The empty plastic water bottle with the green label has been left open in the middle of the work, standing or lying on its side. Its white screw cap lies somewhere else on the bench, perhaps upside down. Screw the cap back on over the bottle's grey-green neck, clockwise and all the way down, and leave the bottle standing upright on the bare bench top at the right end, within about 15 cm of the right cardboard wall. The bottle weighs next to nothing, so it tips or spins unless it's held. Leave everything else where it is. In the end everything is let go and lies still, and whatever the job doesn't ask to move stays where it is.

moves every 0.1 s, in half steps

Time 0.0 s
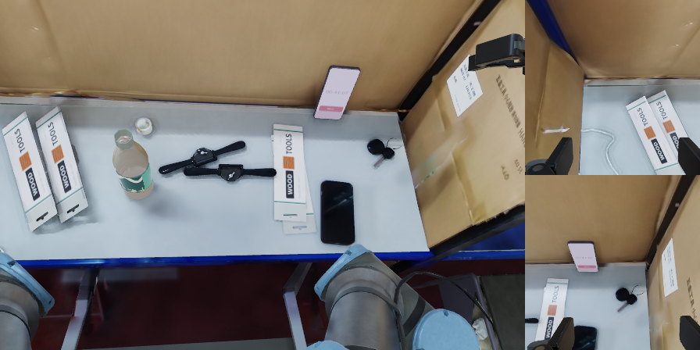C563 R606601354496587549600501507087 L384603339498588547600499507088

L512504505498506500475
L525508512498514500475
L556518526494532502477
L577522538492544503492
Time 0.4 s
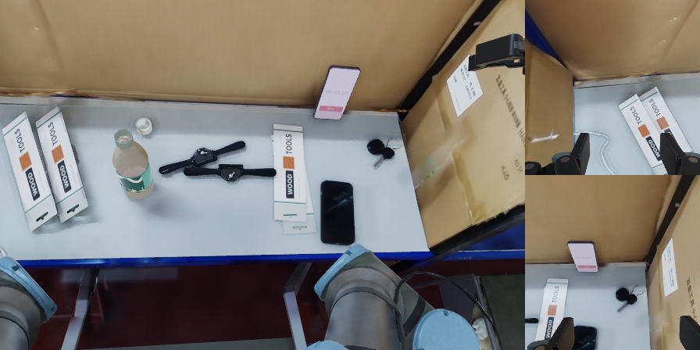C563 R606601354496587549600501507087 L390605342503589545600500495063

L604532552488558503500
L614534557488562503500
L622538559488566505500
L622536557487566507500
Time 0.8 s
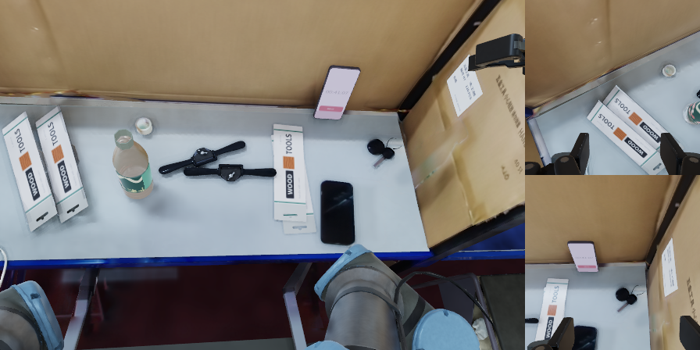C563 R606601354496587549600501507087 L411611352516593534590500457063

L622536559487568509500
L622536559489568509500
L620538557491568509500
L618540557491566509500
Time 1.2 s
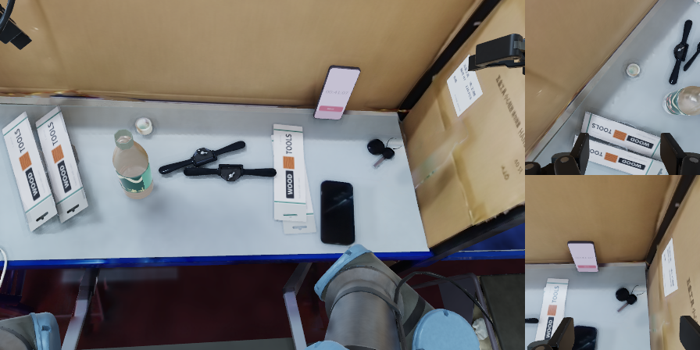C563 R606601354496587549600501507087 L432618362522596519565500424063

L606554552491568511500
L598568550493568514500
L577592538495570514500
L568604533497570514500
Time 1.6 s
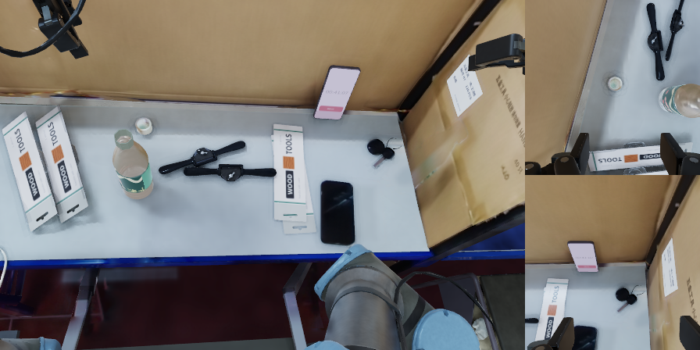C563 R606601354496587549600501507087 L449631370520598506527501404063

L548622524497570514500
L545630519499568514500
L535636517499566514500
L535636517501566514500
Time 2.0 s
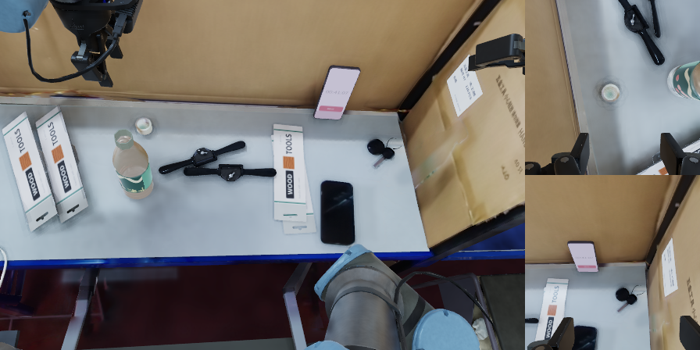C563 R606601354496587549600501507087 L457654374512599499485501401063

L533636517503568514500
L535636515505568514500
L531624514505562512500
L529614512505556510500
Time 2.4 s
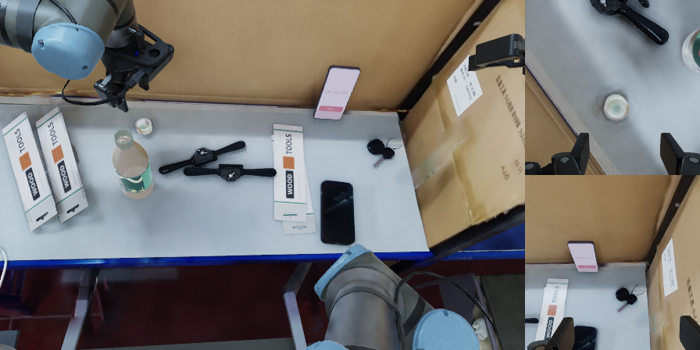C563 R606601354496587549600501507087 L462677377503600499447501415063

L519582510504540506500
L514558505502528504500
L506526502500512502500
L504514500
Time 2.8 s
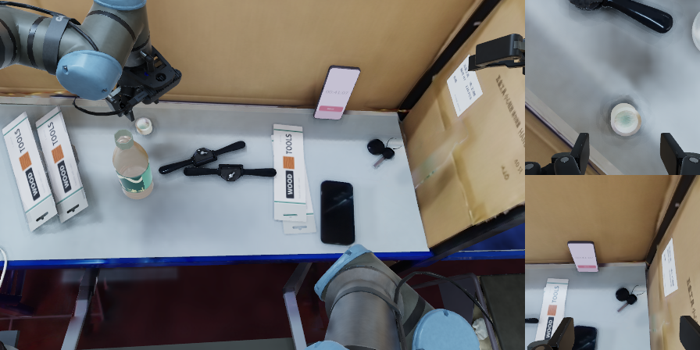C563 R606601354496587549600501507087 L465686378500600500434500425063

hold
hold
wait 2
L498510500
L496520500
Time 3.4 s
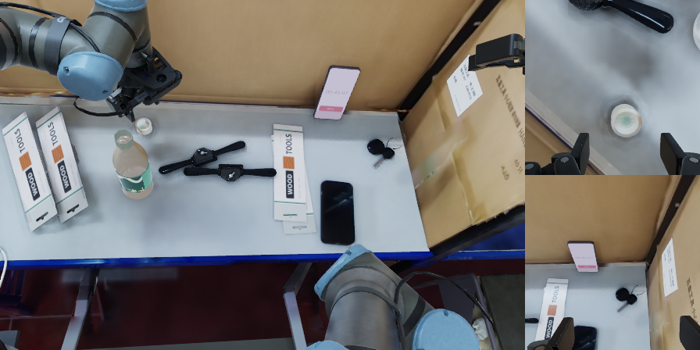C563 R606601354496587549600501507087 L465687378500600500434500425063

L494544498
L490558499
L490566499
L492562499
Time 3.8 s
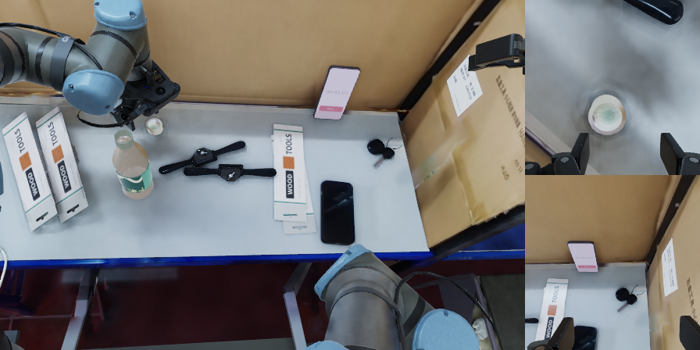C563 R606601354496587549600501507087 L464697378500600500434500425063

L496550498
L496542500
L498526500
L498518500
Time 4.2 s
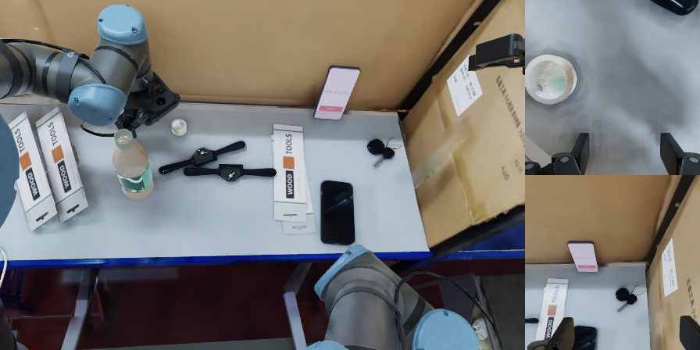C563 R606601354496587549600501507087 L463704378500600500434500425063

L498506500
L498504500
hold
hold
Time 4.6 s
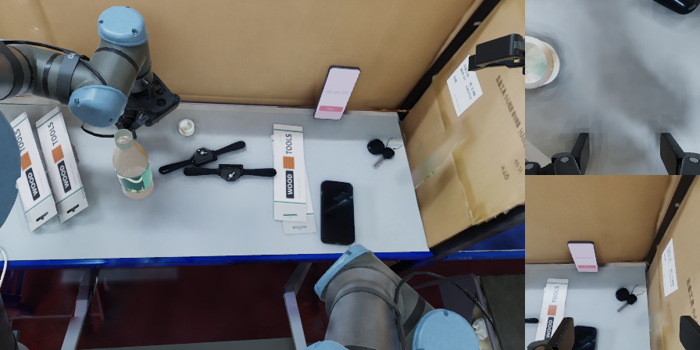C563 R606601354496587549600501507087 L463704378500600500434500425063

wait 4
L500486500
L500472500
L516448501
L534434505
L566440507
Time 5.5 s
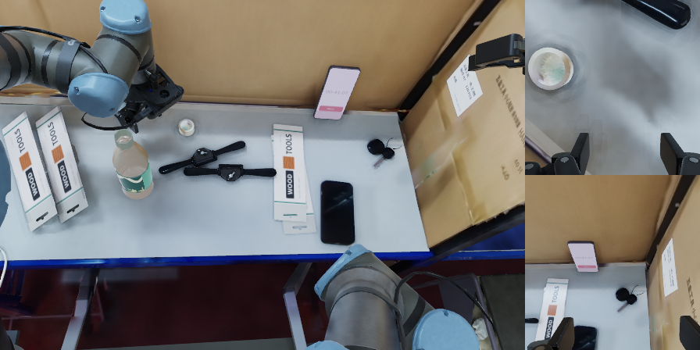C563 R606601354496587549600501507087 L467696378500600499434499425063

L586458507
L598482507
L596496505
L576514506
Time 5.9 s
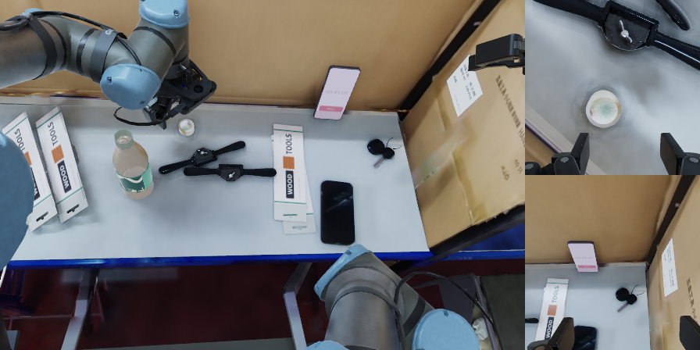C563 R606601354496587549600501507087 L483693379500600500434500425063

L558526504
L528540502
L516544501
L504542500
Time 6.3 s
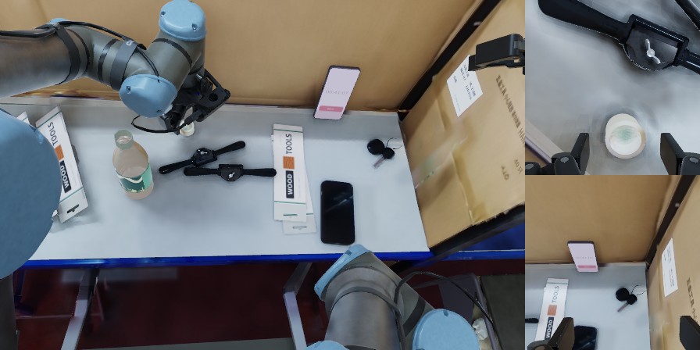C563 R606601354496587549600501507087 L488700380500600500434500425063

L502538498
L502524498
L502516498
L502506500
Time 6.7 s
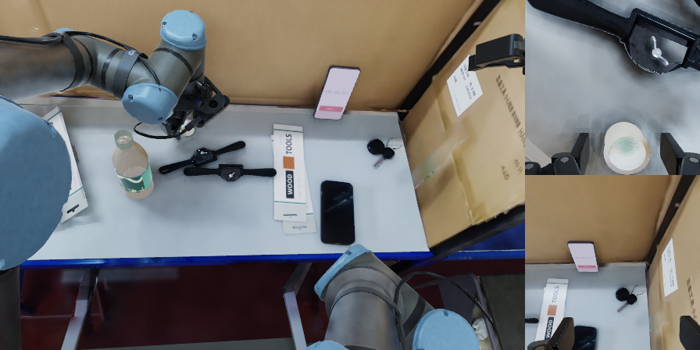C563 R606601354496587549600501507087 L488704380500600500434500425063

hold
hold
hold
R500500500500500500475 L502500500500500500460
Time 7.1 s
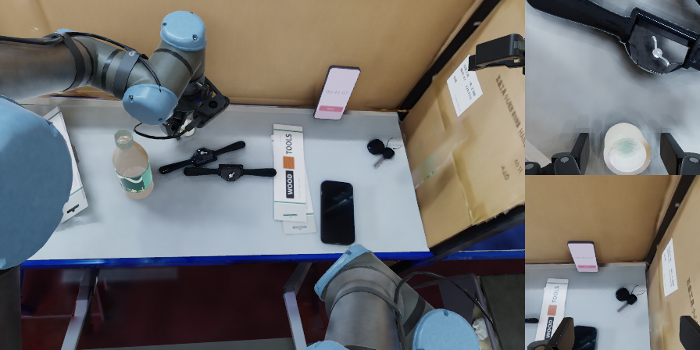C563 R606601354496587549600501507087 L488705380500600500434500425062

R500500500500500500475 L502500500500500500460
R500500500500500500476 L500500500500500500460
R500500500500500500492 L500498500500500500460
L500498500500500500464
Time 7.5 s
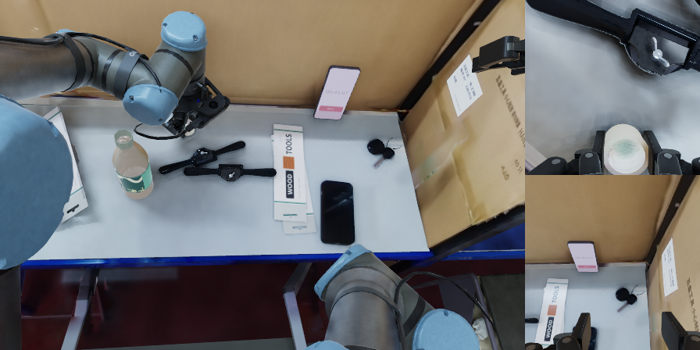C563 R606601354496587549600501507063 L488705380500600499434500425036

L500498500500500500464
L500498500500500500464
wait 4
R486502499504496498500 L500490500
R472506498508492497500 L500482500
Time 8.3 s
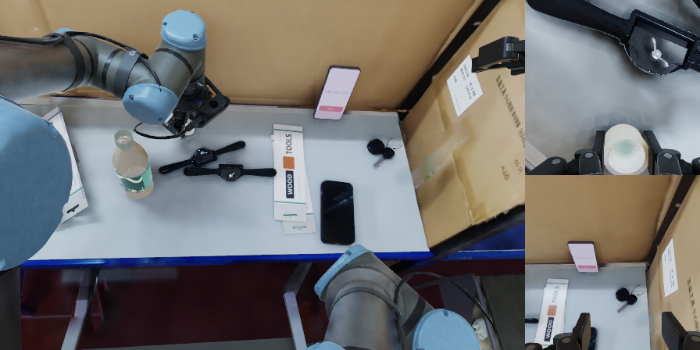C563 R605601354496587550600500508063 L488704380500600499434500425036

R436514495519482491500 L500460500
R412518491525476490500 L500444500
R382524489533468484500 L498418494498498496490
R371524488537464485500 L499406486496498494490
